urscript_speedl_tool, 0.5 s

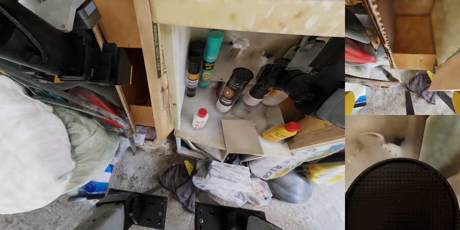R 344 281 307, 30 47 83, 94 0 -34, 64. L -158 152 182, 6 89 46, 99 -1 -11, 93. Camera 454, -5 87 49, 100 6 0

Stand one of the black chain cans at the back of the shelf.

speedl(in_tool([-0.028, -0.001, 0.006, 0.00, -0.08, 0.01]), a=5) # right
rq_move(44) # right
speedl(in_tool([0.000, 0.000, 0.000, 0.00, 0.00, 0.00]), a=5) # left
rq_move(0) # left
